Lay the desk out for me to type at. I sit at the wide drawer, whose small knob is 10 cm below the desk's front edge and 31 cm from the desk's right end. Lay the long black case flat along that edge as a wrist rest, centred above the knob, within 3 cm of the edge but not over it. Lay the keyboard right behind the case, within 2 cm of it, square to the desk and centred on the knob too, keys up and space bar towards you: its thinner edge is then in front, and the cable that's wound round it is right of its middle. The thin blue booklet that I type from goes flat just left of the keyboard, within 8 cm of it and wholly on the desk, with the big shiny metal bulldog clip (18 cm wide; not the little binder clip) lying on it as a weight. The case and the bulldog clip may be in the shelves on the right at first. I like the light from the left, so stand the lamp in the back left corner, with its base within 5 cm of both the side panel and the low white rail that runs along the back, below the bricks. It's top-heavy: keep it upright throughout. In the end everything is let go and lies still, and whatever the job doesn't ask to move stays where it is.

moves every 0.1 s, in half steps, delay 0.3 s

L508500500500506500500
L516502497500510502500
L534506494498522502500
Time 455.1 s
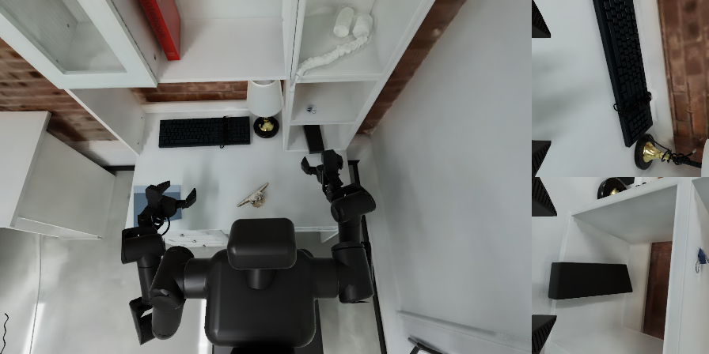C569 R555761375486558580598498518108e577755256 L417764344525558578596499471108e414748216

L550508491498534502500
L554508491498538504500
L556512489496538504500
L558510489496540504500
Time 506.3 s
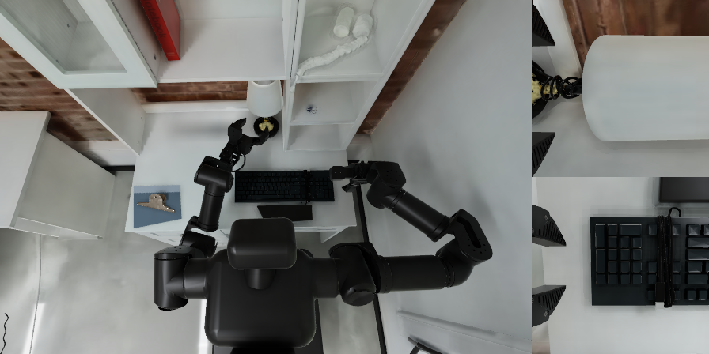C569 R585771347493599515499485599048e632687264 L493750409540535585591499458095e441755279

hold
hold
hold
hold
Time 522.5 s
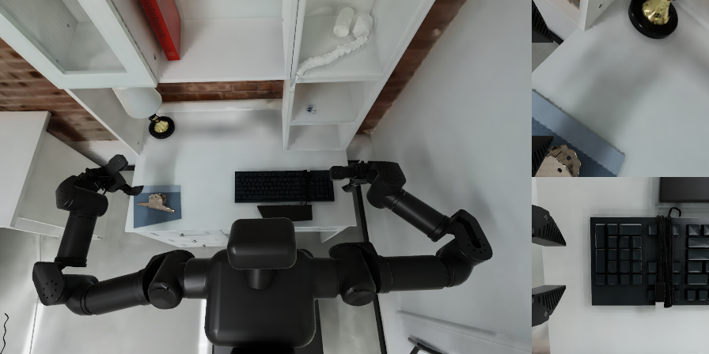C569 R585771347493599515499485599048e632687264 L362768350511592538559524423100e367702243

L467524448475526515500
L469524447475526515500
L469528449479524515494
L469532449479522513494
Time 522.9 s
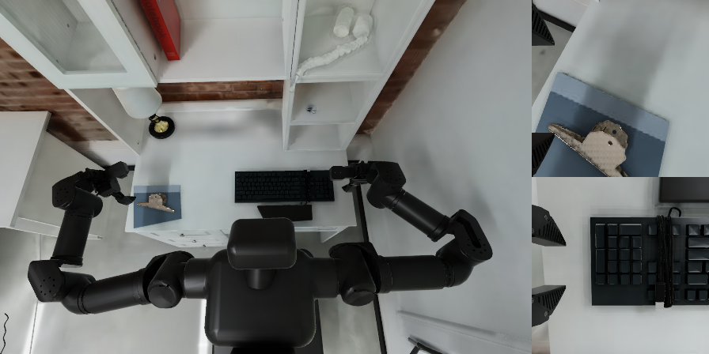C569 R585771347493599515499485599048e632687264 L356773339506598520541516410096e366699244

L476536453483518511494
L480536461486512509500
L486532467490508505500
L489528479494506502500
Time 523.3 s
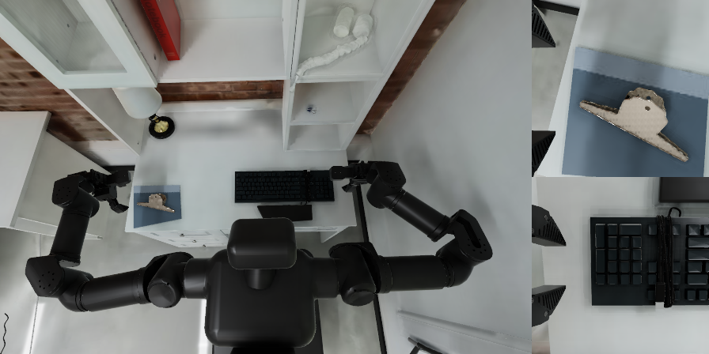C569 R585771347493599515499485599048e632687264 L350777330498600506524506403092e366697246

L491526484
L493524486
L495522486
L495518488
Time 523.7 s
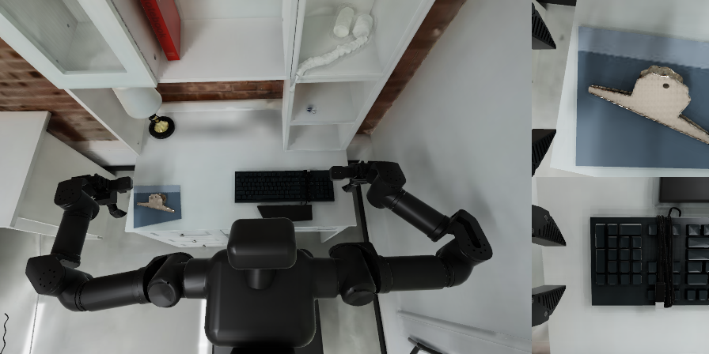C569 R585771347493599515499485599048e632687264 L347783325495600501518502402090e366697246

L495516490
L497516490
L497516490
L497514490
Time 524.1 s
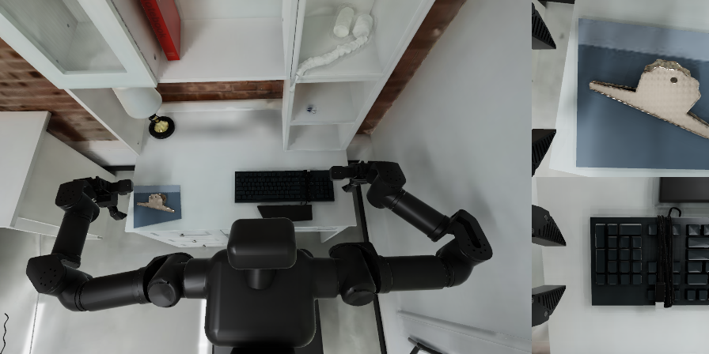C569 R585771347493599515499485599048e632687264 L346786324495600501518502402090e366697246

L498510492
L500506494
L500504494
L502504494
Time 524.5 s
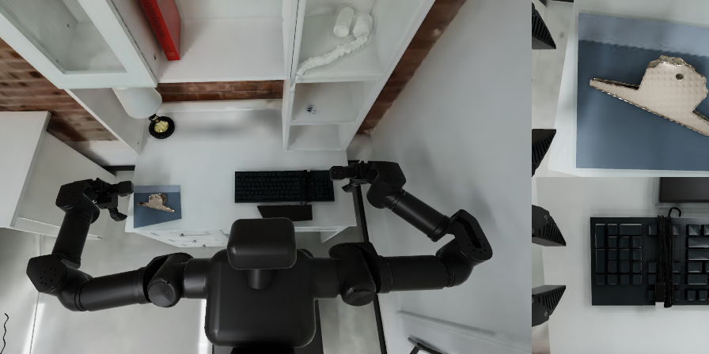C569 R585771347493599515499485599048e632687264 L346788323495600501518502402090e366697246

L500504494
L500504494
L500504494
L500504494
L500504494
L500504494
L500504494
L500504496
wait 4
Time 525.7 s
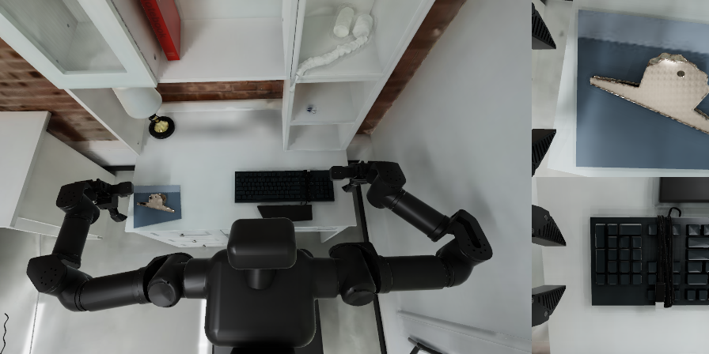C569 R585771347493599515499485599048e632687264 L346788323495600500518501402090e366697246

L500502500
L502504502498500500500
L502508502
L502510502
L502512498
L502512500498502500500
L502512500
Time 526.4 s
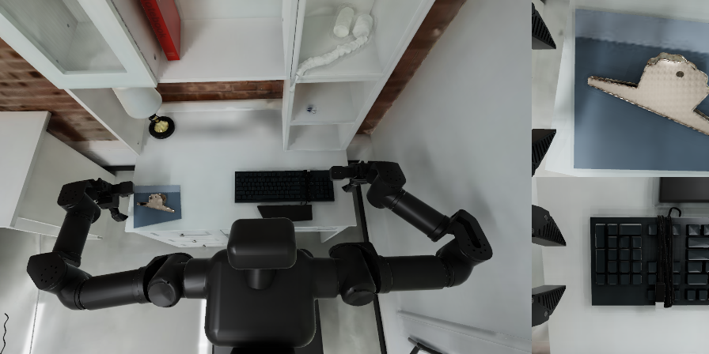C569 R585771347493599515499485599048e632687264 L346790323495600499518500402090e366697247

L502510500
L502510498
L502510500
L502508500
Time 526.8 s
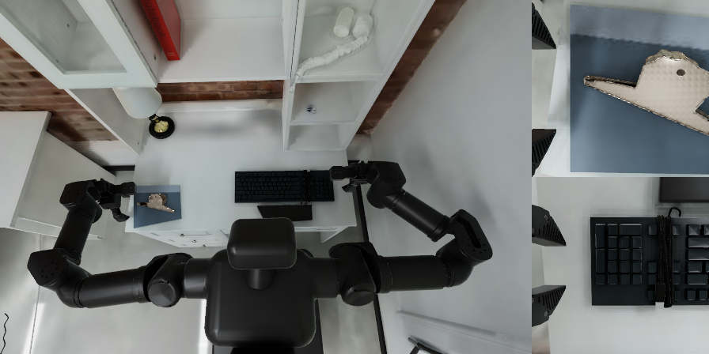C569 R585771347493599515499485599048e632687264 L346792323495600499517500401090e366696249

L500508500
L500510500
L500510498
L500510498
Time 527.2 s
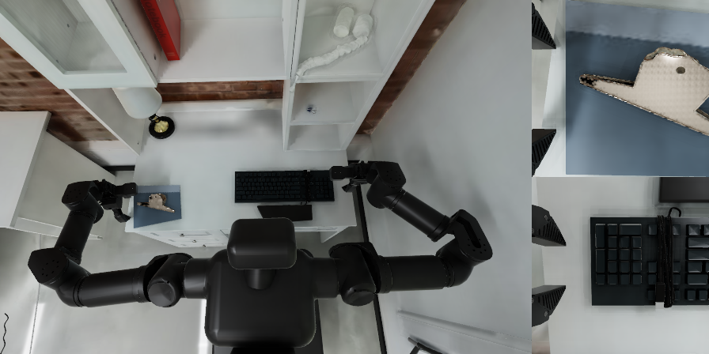C569 R585771347493599515499485599048e632687264 L347794323495600499517500401090e366696250

L498510500
L500500500
L500500500
L500498500
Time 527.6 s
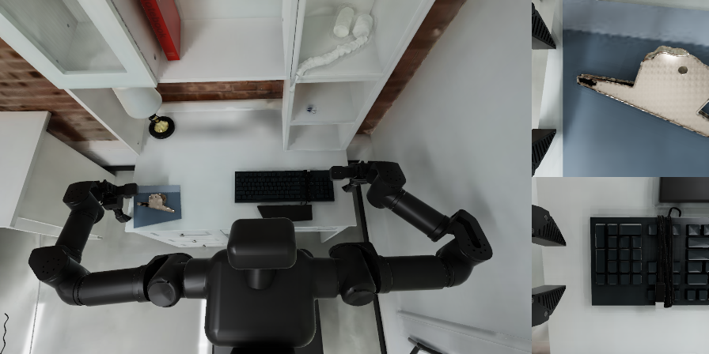C569 R585771347493599515499485599048e632687264 L347795323495600499517500401090e366696250

L500496500
L500494500
L500496502
L500496504
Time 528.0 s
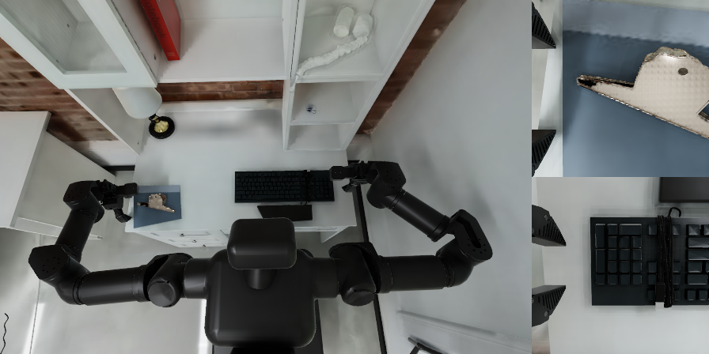C569 R585771347493599515499485599048e632687264 L347795323495600498517499401091e366695251

L502494506
L504494508504500500500
L512494509
L518496509
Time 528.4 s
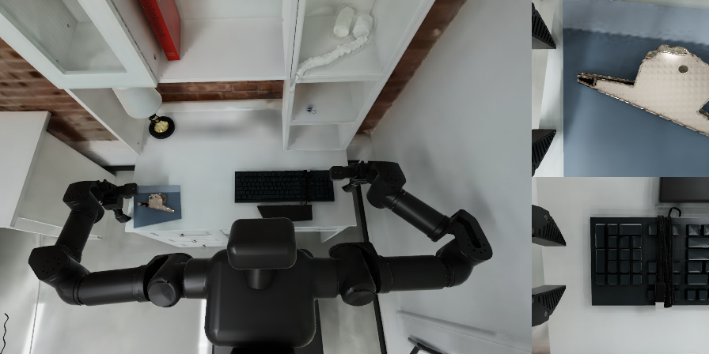C569 R585771347493599515499485599048e632687264 L347795323495600498517499401090e366696251

L527494513
L529494513502502500500
L537496514502504500500
L543498514502504500500
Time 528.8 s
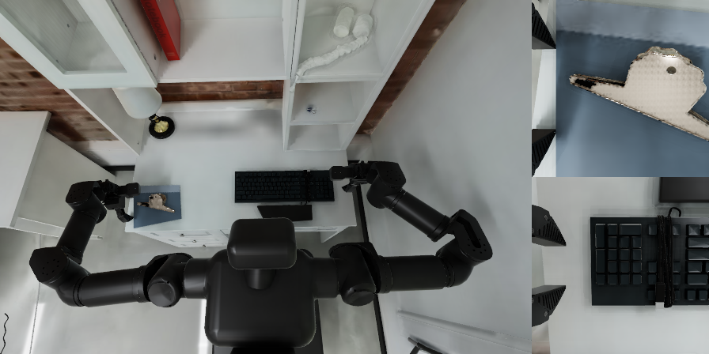C569 R585771347493599515499485599048e632687264 L350795324495600499517500401090e366696250

L549498514500506500500
L553496517500506500500
L557496519502506498500
L559498517
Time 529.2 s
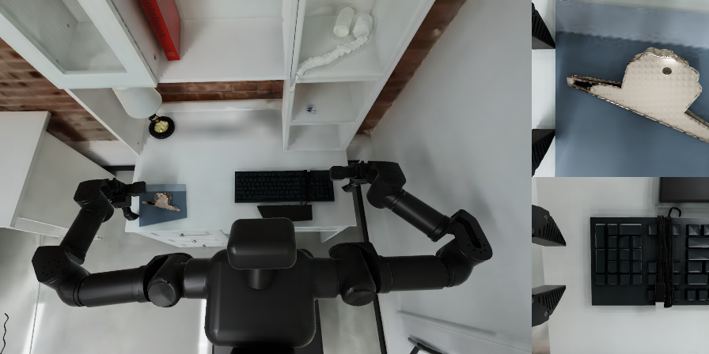C569 R585771347493599515499485599048e632687264 L357795326494600500515500401090e366696250

L559498517500506500500
L563498519500506500500
L563496519500506500500
L561498515500506500500
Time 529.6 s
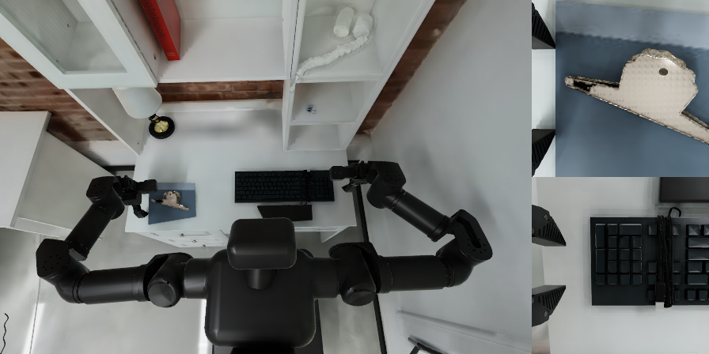C569 R585771347493599515499485599049e632687264 L367795329495600500512501401090e366695253

L561498517502506500500
L559498515500506500500
L557498511500506500500
L553500511500506500500
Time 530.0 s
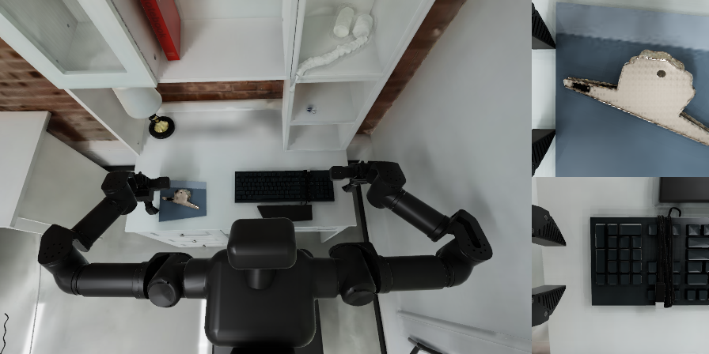C569 R585771347493599515499485599049e632687264 L379794332495600501509501400090e366691259

L550502507
L546500508498504500500
L542500506
L536500506500506498500
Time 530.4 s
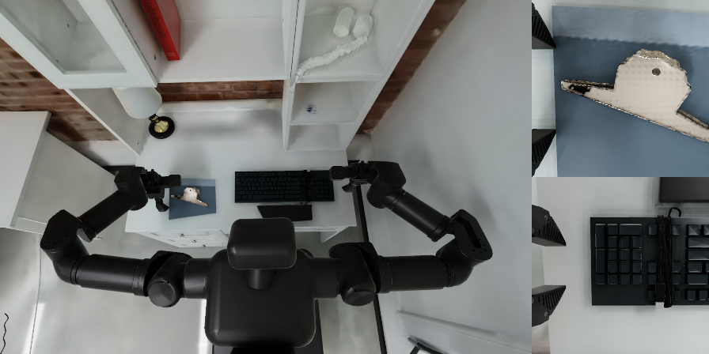C569 R585771347493599515499485599049e632687264 L390794335495600501506502400090e367687267

L530502504e505500516
L526502505
L520500503
L514500499
